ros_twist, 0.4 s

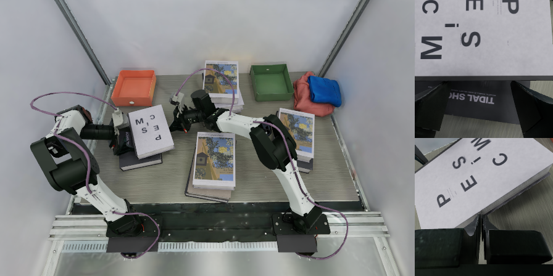R 379 183 99, 7 94 -34, 95 -17 -28, 0. L 326 347 101, 28 -76 -59, -94 -33 -3, 93. Camera -112 24 853, 50 1 -87, -1 -100 -2

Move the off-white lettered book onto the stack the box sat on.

right_twist: {linear: {x: -0.076, y: -0.207, z: 0.183}, angular: {x: 0.21, y: -0.19, z: -0.06}}
right_gripper: {position: 0.000}
left_twist: {linear: {x: -0.046, y: -0.191, z: 0.173}, angular: {x: -0.19, y: -0.13, z: -0.21}}
left_gripper: {position: 0.093}
